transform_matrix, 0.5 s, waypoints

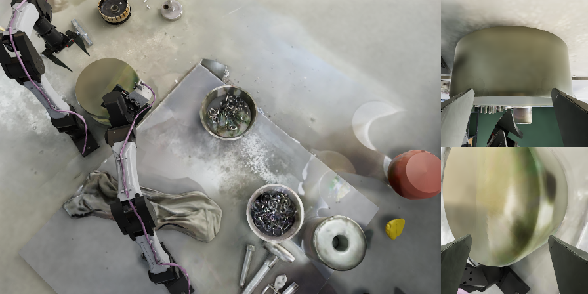R 212 252 143, 35 69 -63, 37 -72 -59, 87. L 163 526 100, 10 -40 -91, 97 25 -1, 87. Camera 246 -290 1242, 14 18 -97, 81 -59 1
right matrix: 0.859 0.371 0.353 0.212 0.026 -0.721 0.693 0.252 0.511 -0.586 -0.629 0.143; gripper: 0.087
left matrix: -0.232 0.968 0.098 0.163 0.882 0.251 -0.398 0.526 -0.410 -0.006 -0.912 0.100; gripper: 0.087

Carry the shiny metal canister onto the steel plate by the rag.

right matrix: 0.852 0.347 0.391 0.217 -0.004 -0.744 0.668 0.254 0.523 -0.571 -0.633 0.088
left matrix: -0.217 0.972 0.094 0.165 0.887 0.237 -0.397 0.516 -0.408 -0.003 -0.913 0.031
